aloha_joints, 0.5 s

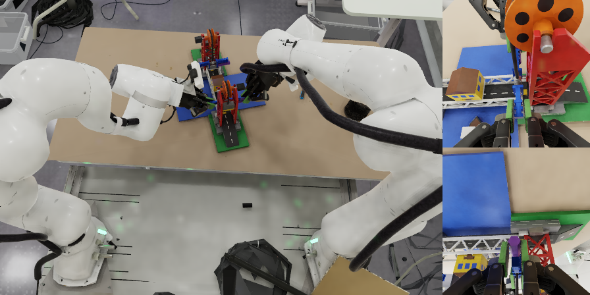R joints 17 3 7 -130 39 129 76, 448 -108 83, -14 47 -87, -96 -27 0, 15. L joints -14 -2 -26 -140 -100 154 124, 415 12 89, 21 -74 -63, -96 -27 -1, 12. Camera -224 -27 1051, 44 0 -90, 4 -100 2
[-0.239, -0.027, -0.459, -2.452, -1.746, 2.690, 2.165, 0.14, 0.295, 0.045, 0.114, -2.261, 0.680, 2.258, 1.322, 0.18]

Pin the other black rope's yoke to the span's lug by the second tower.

[-0.239, -0.027, -0.459, -2.452, -1.746, 2.689, 2.165, 0.00, 0.306, 0.049, 0.128, -2.256, 0.686, 2.268, 1.339, 0.00]
